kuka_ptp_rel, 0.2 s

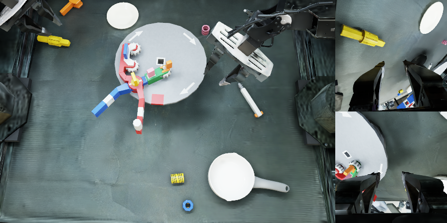R joints -16 -16 35 16 48 96, 37 -126 162, -10 41 -91, -50 -81 -32, 37. L joints 78 -14 50 -38 54 -15, 210 305 96, -2 -53 -85, 43 -77 47, 34. Camera -263 -23 776, 33 1 -95, 2 -100 0

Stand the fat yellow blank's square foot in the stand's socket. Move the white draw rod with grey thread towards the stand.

R: PTP_REL {A1 5.92, A2 -4.79, A3 7.91, A4 -10.28, A5 -0.82, A6 -1.50}
R: GRIP(38.0)
L: PTP_REL {A1 5.75, A2 2.99, A3 -0.23, A4 1.48, A5 1.04, A6 -9.95}
L: GRIP(33.8)
